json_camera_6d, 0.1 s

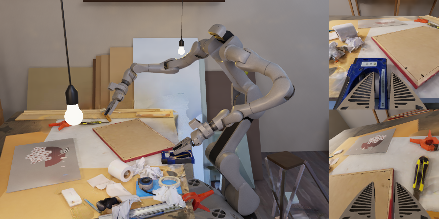R -387 25 2132, -41 83 -39, -59 9 80, 53. L 62 231 1761, -82 55 16, -5 -34 94, 41. Camera 855, 0 -94 -34
{"right": {"position": [-0.387, 0.025, 2.132], "rotation": [-0.700, -0.555, -0.450, -0.587, 0.087, 0.805], "gripper": 0.053}, "left": {"position": [0.062, 0.231, 1.761], "rotation": [-0.575, -0.758, -0.308, -0.048, -0.344, 0.938], "gripper": 0.041}}

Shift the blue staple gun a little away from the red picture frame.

{"right": {"position": [-0.386, 0.025, 2.132], "rotation": [-0.700, -0.554, -0.450, -0.586, 0.087, 0.805], "gripper": 0.055}, "left": {"position": [0.060, 0.236, 1.762], "rotation": [-0.570, -0.765, -0.299, -0.043, -0.336, 0.941], "gripper": 0.038}}
